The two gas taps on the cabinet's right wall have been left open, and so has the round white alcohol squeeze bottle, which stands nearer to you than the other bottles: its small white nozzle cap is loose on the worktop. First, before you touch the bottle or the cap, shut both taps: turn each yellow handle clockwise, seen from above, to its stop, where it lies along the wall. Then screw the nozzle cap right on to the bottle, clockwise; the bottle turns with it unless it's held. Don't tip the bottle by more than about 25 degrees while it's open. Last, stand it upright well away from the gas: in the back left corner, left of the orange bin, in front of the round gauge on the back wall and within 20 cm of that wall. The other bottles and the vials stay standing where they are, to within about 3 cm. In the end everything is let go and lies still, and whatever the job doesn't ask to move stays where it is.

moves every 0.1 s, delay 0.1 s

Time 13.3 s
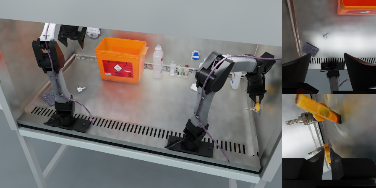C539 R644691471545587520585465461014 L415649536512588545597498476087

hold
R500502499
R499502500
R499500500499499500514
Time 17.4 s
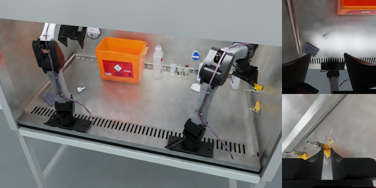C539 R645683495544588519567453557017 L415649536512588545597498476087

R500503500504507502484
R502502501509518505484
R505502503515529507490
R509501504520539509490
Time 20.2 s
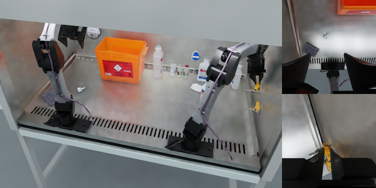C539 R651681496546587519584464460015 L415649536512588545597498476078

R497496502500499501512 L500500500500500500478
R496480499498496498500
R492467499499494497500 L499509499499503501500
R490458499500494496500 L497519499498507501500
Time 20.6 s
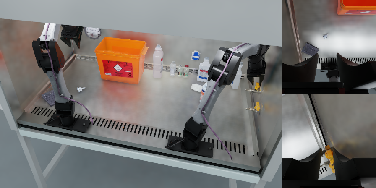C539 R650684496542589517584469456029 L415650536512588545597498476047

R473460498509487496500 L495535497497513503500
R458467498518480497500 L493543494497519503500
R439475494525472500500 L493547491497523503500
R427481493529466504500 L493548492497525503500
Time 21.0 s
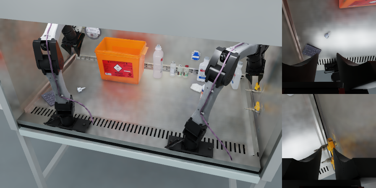C539 R643680495539588528586475456029 L412664536514591538594500466047

R435487495532464501500 L494549493497526503500
R439494494532464500500 L494549494497526502500
R440500498532463499500 L494549494497526502500
R440502502533463497500 L494549495497526502500
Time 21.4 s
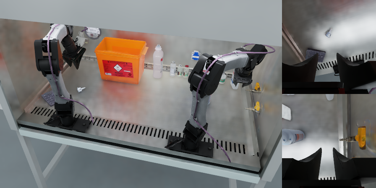C539 R623681492520575564596498473029 L409682533518594528584501446047

R442504504535463496500 L495551495497526502500
R442506505536464495500 L494554495496526502500
R449503505533468494500 L495549495495523502500
R455500504530472493500 L496541496495520501500
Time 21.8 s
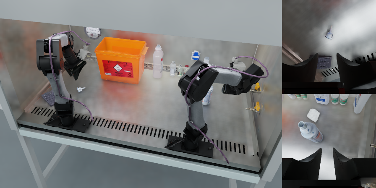C539 R607689492493549587599511501029 L406699532520596520569501427047

R468494503524478490500 L498529498497516500500
R476493501519483489500 L498521498498512500500
R487492501514489487500 L500512498499508499500
R494494500510493487500 L501507499499505499500
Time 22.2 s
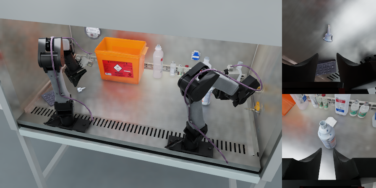C539 R597690493475529593597514521029 L405708531520597514557500418047

R498495500506495487500 L501505500499502498500
R500496500505496487500 L501504500
R501497499504497487500 L501504500
R501497499504498487500 L501503500
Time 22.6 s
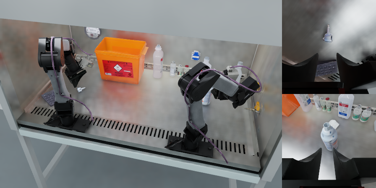C539 R595689493473525593596512525029 L405709531520597513555500417047

R501497499503498488500 L502503500
R501497499502499490500 L502502499
R502498500502499492500 L502501499
R501500500501500495500
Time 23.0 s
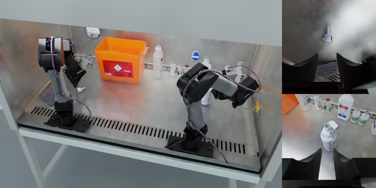C539 R595688493473525593596505527029 L405710531521597512555499416047

R501501500500500497500
hold
hold
hold
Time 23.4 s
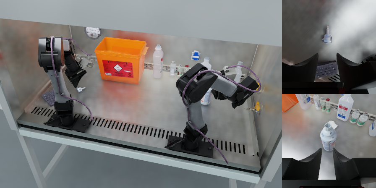C539 R595689493473525593596501527029 L405710531522597512555498416047

hold
hold
hold
R499503505501500501540 L502505501
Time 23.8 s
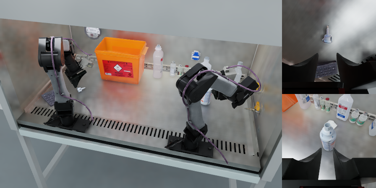C539 R596689493474525593596501527029 L405710531522597512555498416047

R498507509503500501540 L504509503500501500500
R492517515503500505540 L508517505
R486525519502500510520 L512521506500502500500
R483530519500500515511 L513522504
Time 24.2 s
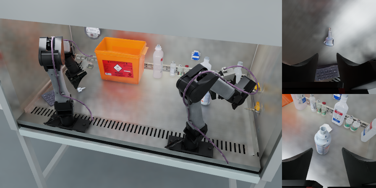C539 R598689497476519595595487527081 L406714533522597513554499416047

R484533517498501519500 L512520503
R485532516497502518500 L509515502
R487531516497502517500 L508511501
R489528514497502515500 L506507500
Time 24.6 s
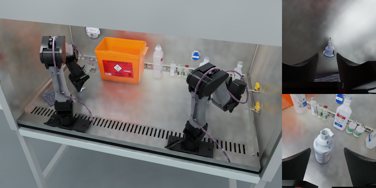C539 R595695505473511596595488528087 L408720534522597513553499415047

R491525512496502514500 L505505500
R493521508496502512500 L505503500
R495516506496502509500 L505501500
R496513502496502508500 L504500500
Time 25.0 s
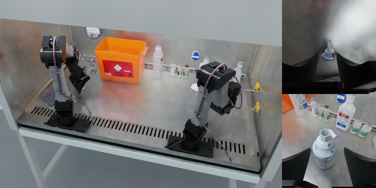C539 R593700509473508596596495528087 L409722534522597512553498415047

R497510501497502506500 L504500501
R497509500497501505500 L504500501
R497510500497501504500 L504500501
R497509500497501504500 L502500501
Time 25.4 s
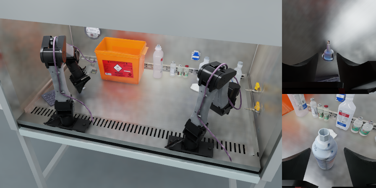C539 R593700509473508596596497527087 L409722534523597512553498415047

R497509500497501504500
R497507500498501503500
R498505500
R499502500
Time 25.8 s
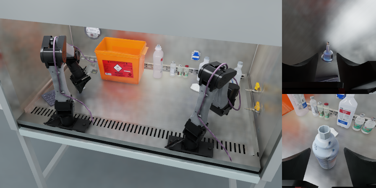C539 R592702509474509596596501526087 L410722534523597512553498415047

hold
hold
hold
R499499500500499500460 L500500500500500501460
